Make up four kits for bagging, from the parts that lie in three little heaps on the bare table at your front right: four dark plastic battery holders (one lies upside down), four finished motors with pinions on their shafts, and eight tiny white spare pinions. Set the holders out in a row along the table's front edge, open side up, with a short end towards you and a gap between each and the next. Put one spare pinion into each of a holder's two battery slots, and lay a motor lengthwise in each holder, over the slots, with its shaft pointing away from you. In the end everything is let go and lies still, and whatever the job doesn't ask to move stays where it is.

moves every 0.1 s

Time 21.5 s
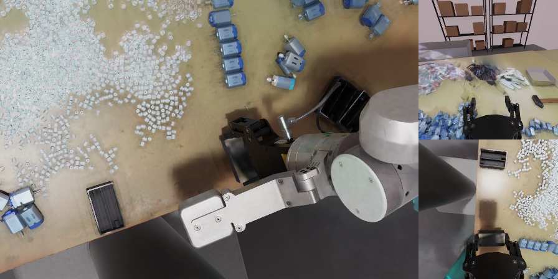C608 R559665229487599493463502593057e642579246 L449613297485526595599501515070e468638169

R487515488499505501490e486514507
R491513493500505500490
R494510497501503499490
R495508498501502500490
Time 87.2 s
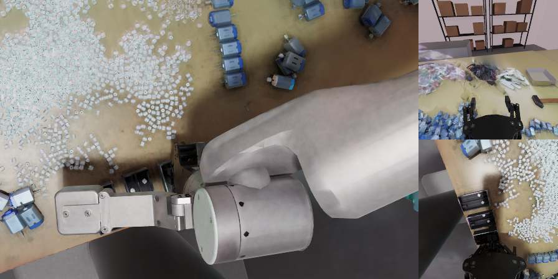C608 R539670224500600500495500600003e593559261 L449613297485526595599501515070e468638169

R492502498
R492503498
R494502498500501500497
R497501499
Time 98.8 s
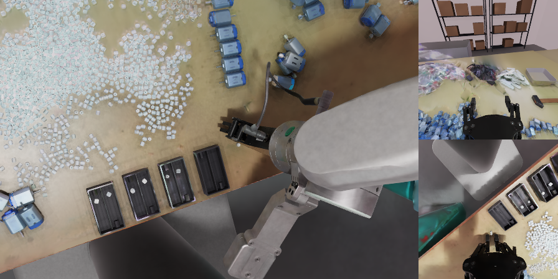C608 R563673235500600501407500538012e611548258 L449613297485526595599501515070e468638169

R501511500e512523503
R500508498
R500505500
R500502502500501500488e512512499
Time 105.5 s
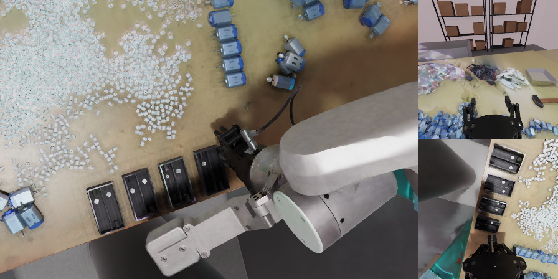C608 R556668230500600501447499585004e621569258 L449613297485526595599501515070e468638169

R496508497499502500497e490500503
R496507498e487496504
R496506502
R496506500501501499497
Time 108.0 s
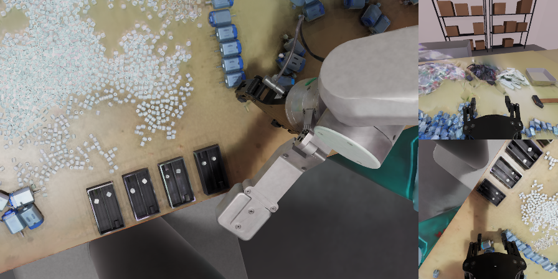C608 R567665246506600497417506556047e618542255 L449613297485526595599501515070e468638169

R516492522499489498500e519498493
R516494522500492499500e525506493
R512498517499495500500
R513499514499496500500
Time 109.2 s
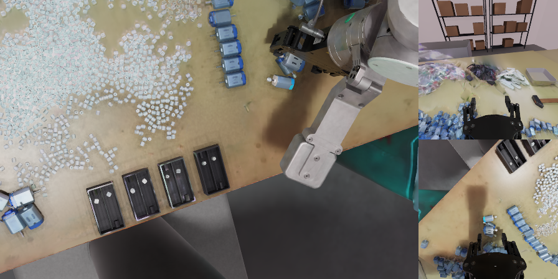C608 R578662260509600497408509538047e635549251 L449613297485526595599501515070e468638169

R502501499
hold
hold
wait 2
R501512500502500504500
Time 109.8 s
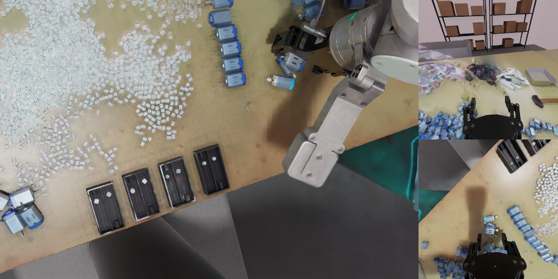C608 R578663261507600497408507538047e636551250 L449613297485526595599501515070e468638169

R502523499504500508500
R505520494502500506500e521523490
R504513494e515523493
R500511495
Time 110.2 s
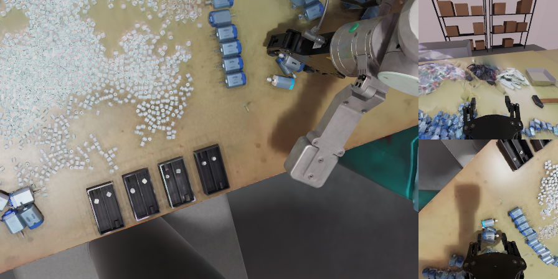C608 R578669260500600501407500538047e642557247 L449613297485526595599501515070e468638169

R500508497499501500483
R500503500499501500483
R500500500500500500488
R500500500500500500494
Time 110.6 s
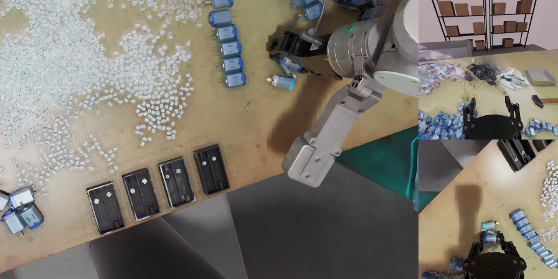C608 R579670260500600500408500538036e642558248 L449613297485526595599501515070e468638169

R500500500500500500494
R500500500500500500494
R500495500500500500505
R500490500
R499480500e511501491
R499472501e513499489
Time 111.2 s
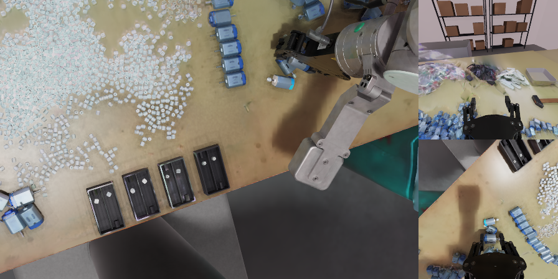C608 R579665260501600500408501538036e644558246 L449613297485526595599501515070e468638169

R498482500
R499493501
hold
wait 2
R488501491500502500500
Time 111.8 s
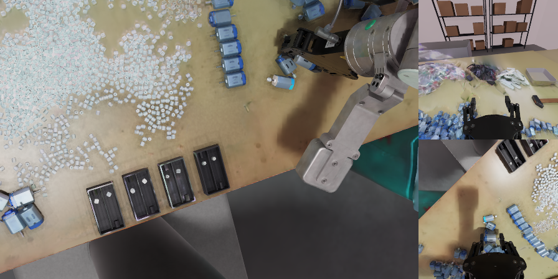C608 R578662260501600500408500539036e645557245 L449613297485526595599501515070e468638169

R476502483500504500500
R468503477500505500500
R468503476500507500500
R470503477499507500500
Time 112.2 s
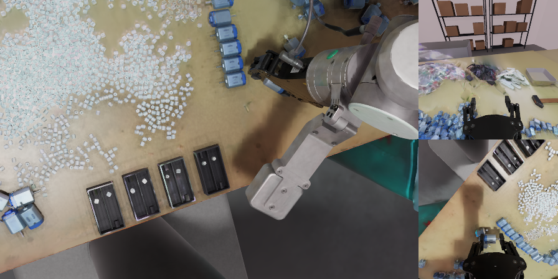C608 R567663252501600501413500549036e637560251 L449613297485526595599501515070e468638169

R470503477499510500500
R469503477500512501500
R473503478499510501500
R474504478499511500500
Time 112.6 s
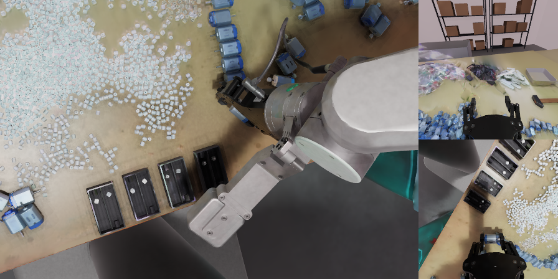C608 R557663244501600500423500563036e627565256 L449613297485526595599501515070e468638169

R471504478500514500500
R475503481499510501500
R475504480499511501500
R472504480500515500500
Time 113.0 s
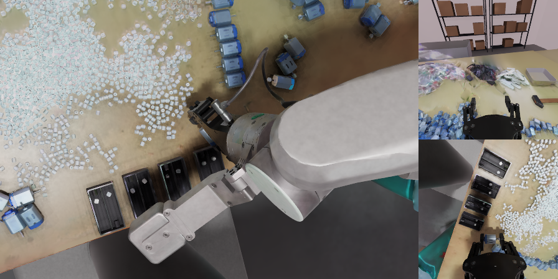C608 R547664236500600500436500577036e618572259 L449613297485526595599501515070e468638169

R478503481499510500500
R479502488501511499500e457475510
R474501488502515499500
R470502485502517499500e451486504
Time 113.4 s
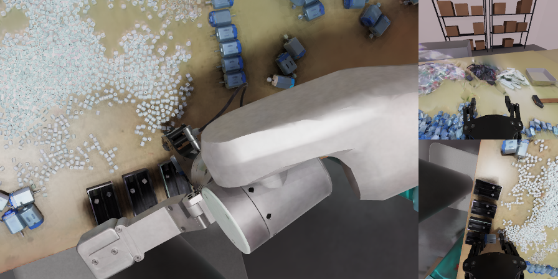C608 R539665229500600498450502587036e603568261 L449613297485526595599501515070e468638169

R469502483502517499500e455499502
R469502482502513499500e456500499
R470502481502508500500e456495497
R474505484501504500500
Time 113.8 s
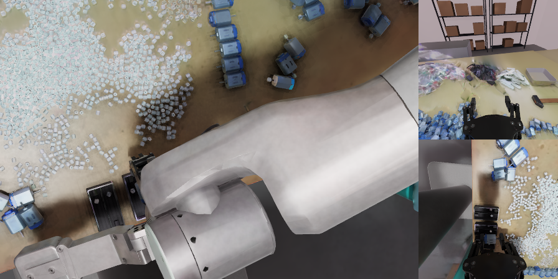C608 R528666221500600499465501594036e588566260 L449613297485526595599501515070e468638169

R481508490501504500500
R485508492501504500500e472490494
R489507491e475488494
R491504497501501500500
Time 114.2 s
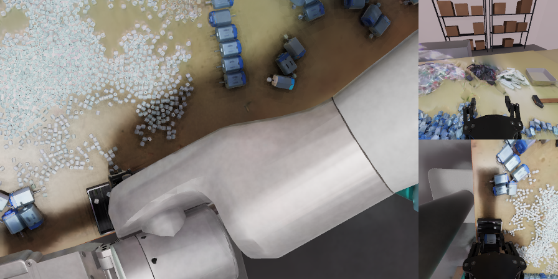C608 R523669217500600499470501595036e578564258 L449613297485526595599501515070e468638169

R493504497501502500500
R494504497
R494504496500502500500
R494504496
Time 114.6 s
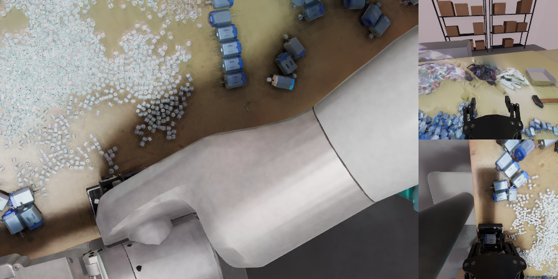C608 R520670216500600500472500596036e575564257 L449613297485526595599501515070e468638169

R494504496
R496503497500501499500
R498502499
hold
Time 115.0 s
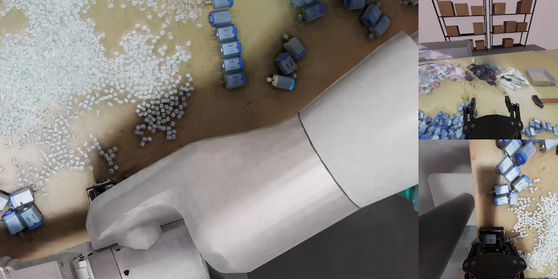C608 R519670215500600500473501596036e573565256 L449613297485526595599501515070e468638169

hold
hold
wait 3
R500501500500500500514
R500501500500500500511
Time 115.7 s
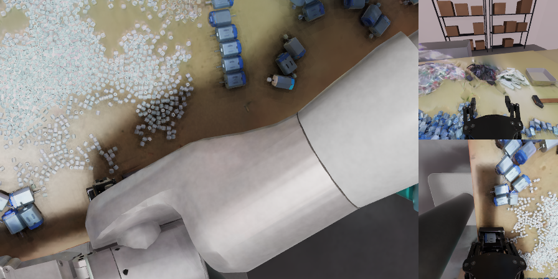C608 R519671215501600500474500596042e573565256 L449613297485526595599501515070e468638169

R504488503500500500509
R507475505
R516478515501499501500
R524488522501497501500
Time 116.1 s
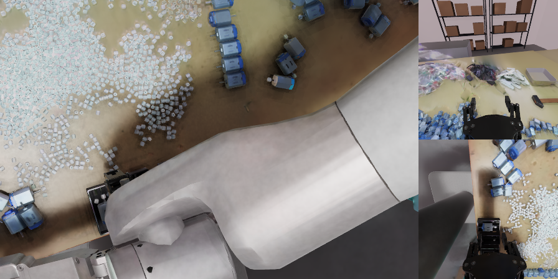C608 R523664218500600500472500596047e579560258 L449613297485526595599501515070e468638169

R529495522
R530498521500497499500e527482503
R531499522501495498500e524476500
R528498523502495498500
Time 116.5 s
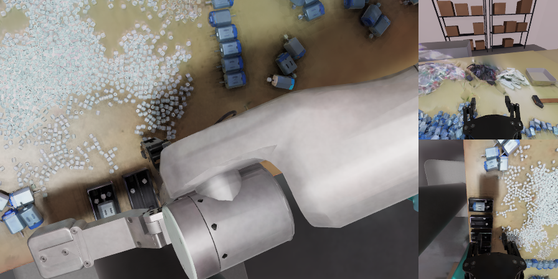C608 R534664227501600501466500594047e590554260 L449613297485526595599501515070e468638169

R528498522501495499500
R531499522500494499500e520474496
R527499518500496498500e510470494
R526497523502494498500
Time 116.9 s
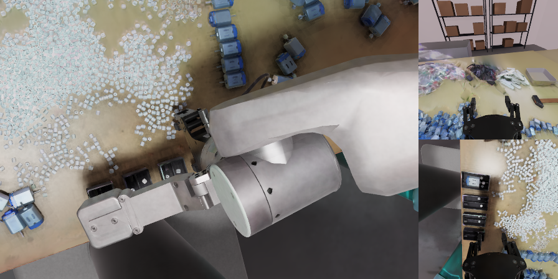C608 R544664235503600501458500591047e597547259 L449613297485526595599501515070e468638169

R527498523502492499500
R523499517501496499500
R523499516501495498500
R527499520501492498500
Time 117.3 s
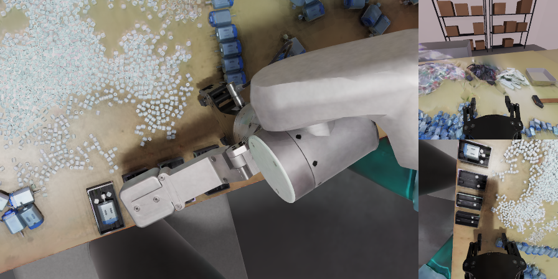C608 R553664243504600502449500586047e603542257 L449613297485526595599501515070e468638169

R520499515501496498500e521499497
R519498515501496499500e525504498
R522500514499493499500
R528500518499493498500
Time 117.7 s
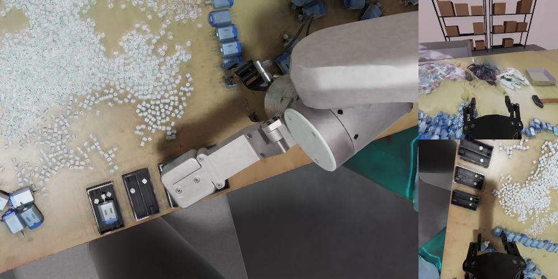C608 R562664249506600503441501581047e611540256 L449613297485526595599501515070e468638169

R526499521501494498500e526499493
R525498521501497499500e532506494
R522500516499500500500
R521502515500499500500
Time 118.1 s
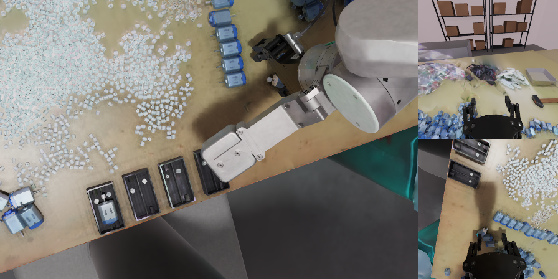C608 R571664257507600504437501577047e620540254 L449613297485526595599501515070e468638169

R519502516e523508494
R516502512500499499500e525513495
R512503508
R509502506500500501500
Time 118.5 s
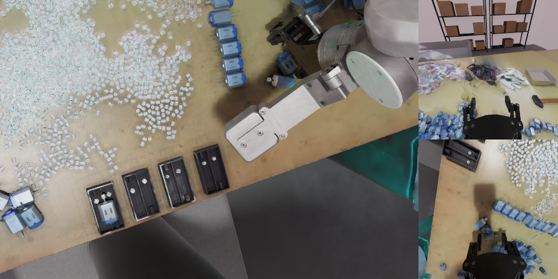C608 R576665261507600504435501576047e627543252 L449613297485526595599501515070e468638169

R508502506500499500500
R507501506e517513496
R507500506e520517495
R505502502
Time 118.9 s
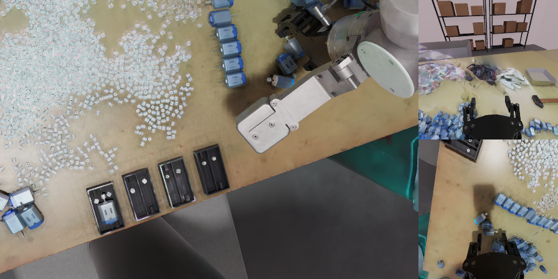C608 R579666264508600505434502575047e632546251 L449613297485526595599501515070e468638169

R506502503500500500500
R504501503e512512496
R503500502e511511497
hold
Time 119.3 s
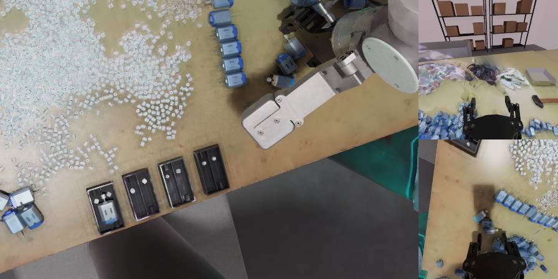C608 R581666265508600505434502575047e635550250 L449613297485526595599501515070e468638169

hold
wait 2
R500512500501500501500
R501523500501499502500
R503519498e507522500
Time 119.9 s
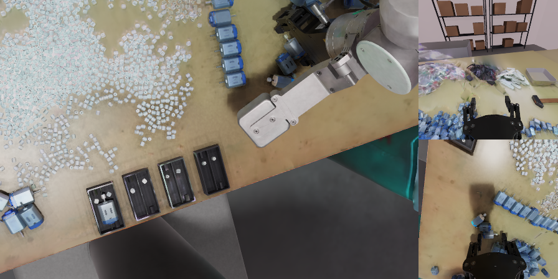C608 R580671265506600506433499574047e635553251 L449613297485526595599501515070e468638169

R503512497e509522498
R500510498
R500508498500501500483
R500503500500500500483
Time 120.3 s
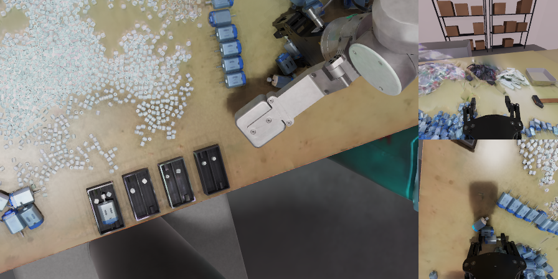C608 R581674265506600506434500575039e637558251 L449613297485526595599501515070e468638169

R499500500500499500488
R500500500500500500494
R500500500500500500494
R500500500500500500494
R500495500500500500504
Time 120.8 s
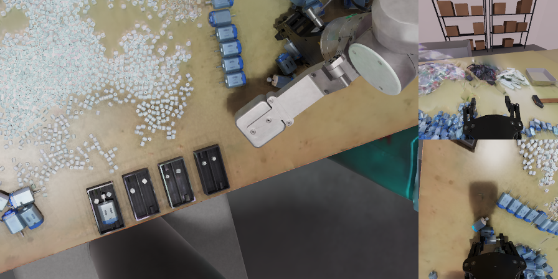C608 R581674265506600506433500575036e638558250 L449613297485526595599501515070e468638169

R500490500
R499480500e513501491
R499472501e517500488
R498482500
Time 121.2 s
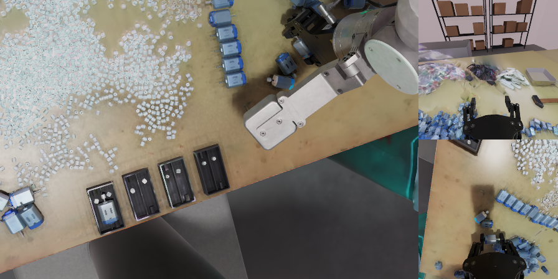C608 R581666265507600505433500574036e641557248 L449613297485526595599501515070e468638169

R499493501
hold
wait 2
R488500490
R477500480500502500500
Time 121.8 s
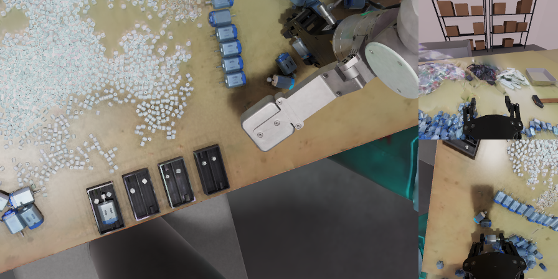C608 R578665263506600506435499576036e640557249 L449613297485526595599501515070e468638169

R480501482
R480502482500502500500
R476502479500505500500
R472502474499504500500
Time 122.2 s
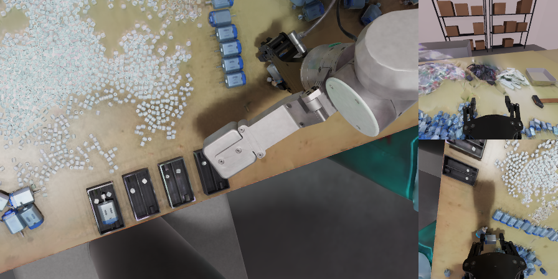C608 R570665256507600506439499580036e634561253 L449613297485526595599501515070e468638169

R472502474499505500500
R471502473499506500500
R474502476499505501500
R474503475499506501500
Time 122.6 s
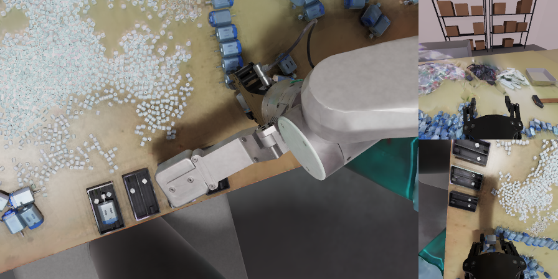C608 R560666246507600505448499585036e625567257 L449613297485526595599501515070e468638169

R473503474499508500500
R479501483500504499500
R478499487502506499500e456479510
R474499483502508499500
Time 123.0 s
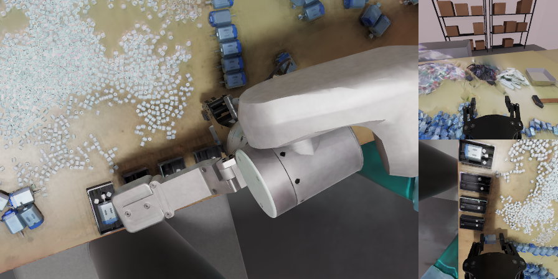C608 R551666237508600503457501590036e610563261 L449613297485526595599501515070e468638169

R481500488502505500500
R480500487501504500500
R478501481499507499500e467501502
R473501479500505500500e459494500
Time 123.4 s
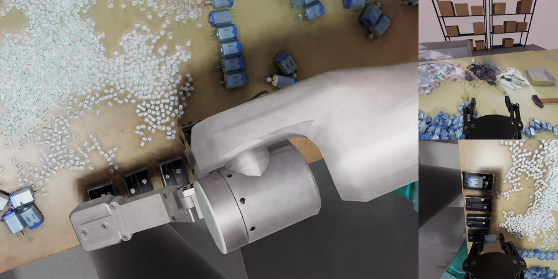C608 R543666230508600502466501594036e598562261 L449613297485526595599501515070e468638169

R474501482
R479504485501501500500
R482507487501502500500e464487494
R486507490501502500500e467486493
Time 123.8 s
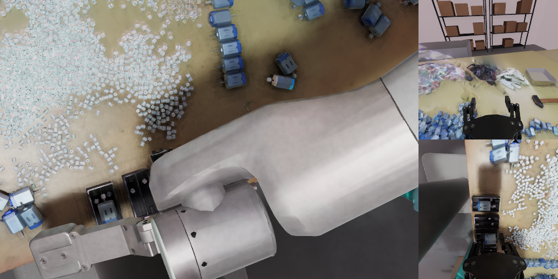C608 R535668223508600501470501595036e585560260 L449613297485526595599501515070e468638169

R490505495502501499500
R491504496
R493504495
R494504495500501500500
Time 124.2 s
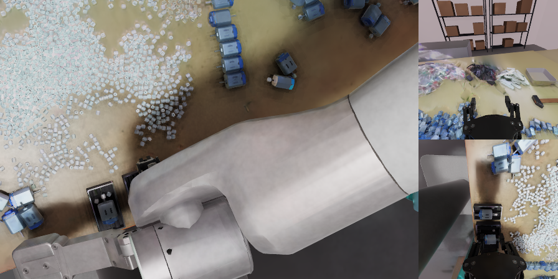C608 R532669221508600503471500596036e578558258 L449613297485526595599501515070e468638169

R494504495
R494504496
R495503495500501500500
R497502497
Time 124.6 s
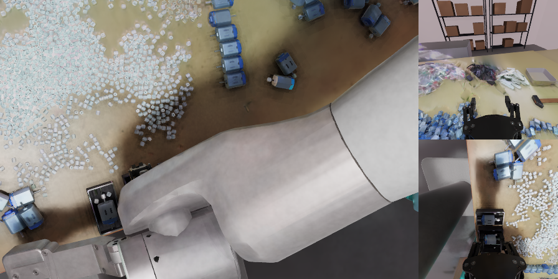C608 R530670219508600503472500596036e575559257 L449613297485526595599501515070e468638169

R498502499
hold
hold
hold
hold
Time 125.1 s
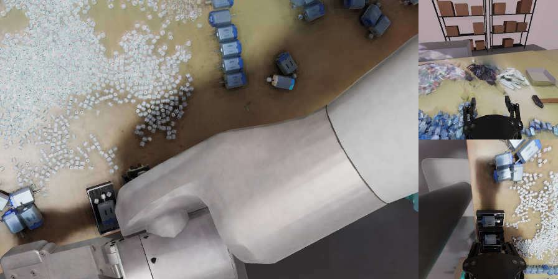C608 R530670219508600502472500596036e575559257 L449613297485526595599501515070e468638169

R500501500500501500514
R500501500500501500511
R505491503500499500509
R508481505499497500500
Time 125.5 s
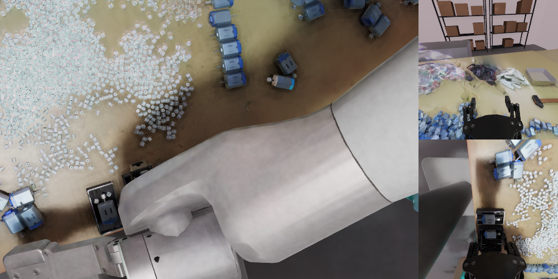C608 R531669219509600502471501596046e577559257 L449613297485526595599501515070e468638169

R515482511499489501500
R521490517499483501500
R528496515497482500500e530487504
R527498514497482500500e520470498
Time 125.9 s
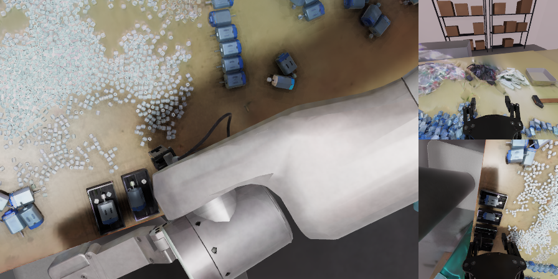C608 R539665225507600501449503586046e588555259 L449613297485526595599501515070e468638169

R528497520499481500500
R528497520499481500500
R529497520499481500500
R528497520500481501500
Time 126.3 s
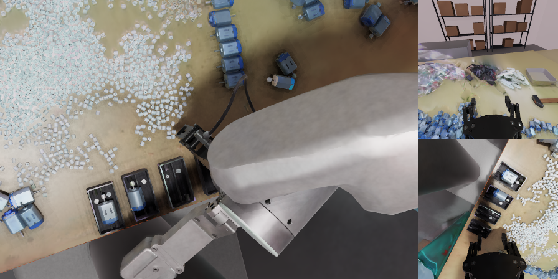C608 R548665232505600500426503567046e593542257 L449613297485526595599501515070e468638169

R528497520500482501500
R528497519499482500500e527487495
R528497519499481500500e533494497
R527498517499482501500
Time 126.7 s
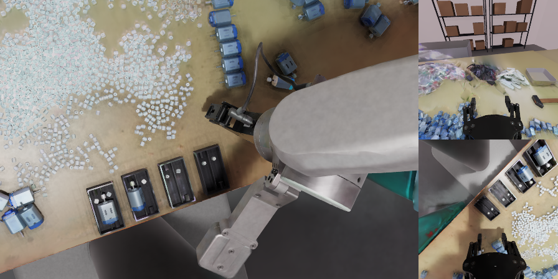C608 R559665240504600501410503543046e603537255 L449613297485526595599501515070e468638169

R527498516499484501500
R526498517499486500500e540504495
R523500515499490500500e547515497
R517502511499495502500
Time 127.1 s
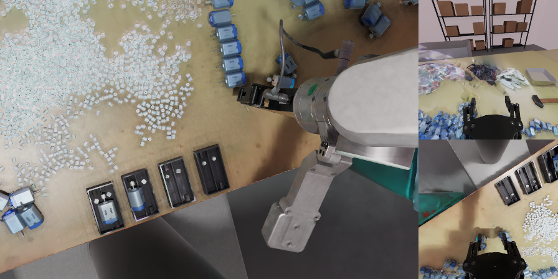C608 R568665247504600501403503524047e616538254 L449613297485526595599501515070e468638169

R514503508499496502500
R513502508499497501500e526512495
R510502506499498500500e524513495
R507501504499498501500
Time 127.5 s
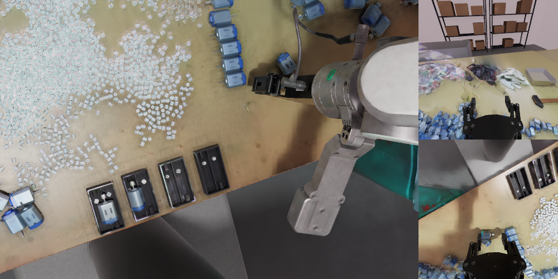C608 R573665250503600500402503518047e625542252 L449613297485526595599501515070e468638169

R505501503
R506501505500499500500e518512495
R506500506501498500500e521516495
R505502502499499501500
